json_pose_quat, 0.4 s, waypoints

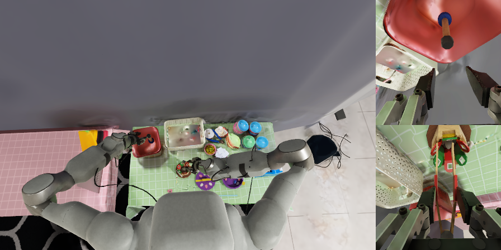R 328 8 170, 25 51 -82, -91 42 -1, 30. L 508 260 205, 46 -32 -83, 57 82 0, 41. Camera 69 -4 1486, 36 0 -93, -4 -100 -1
{"right": {"position": [0.328, 0.008, 0.170], "rotation": [0.252, -0.514, 0.805, 0.156], "gripper": 0.030}, "left": {"position": [0.508, 0.260, 0.205], "rotation": [0.279, 0.286, 0.912, -0.089], "gripper": 0.041}}

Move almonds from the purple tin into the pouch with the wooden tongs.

{"right": {"position": [0.316, -0.049, 0.161], "rotation": [0.230, -0.588, 0.756, 0.173], "gripper": 0.028}, "left": {"position": [0.509, 0.260, 0.205], "rotation": [0.280, 0.285, 0.912, -0.089], "gripper": 0.042}}
